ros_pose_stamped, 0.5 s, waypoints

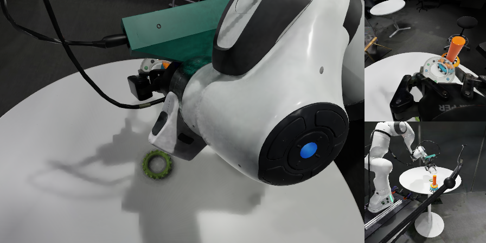R 554 -181 186, -20 -74 -64, -94 33 -9, 82. Camera 729 62 573, -30 -32 -90, -75 66 1
pose: {position: {x: 0.5539, y: -0.1810, z: 0.1862}, orientation: {x: 0.508, y: -0.749, z: 0.277, w: 0.324}}
gripper: {position: 0.0824}

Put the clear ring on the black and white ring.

pose: {position: {x: 0.4843, y: -0.2235, z: 0.2282}, orientation: {x: 0.522, y: -0.730, z: 0.265, w: 0.352}}
gripper: {position: 0.0421}
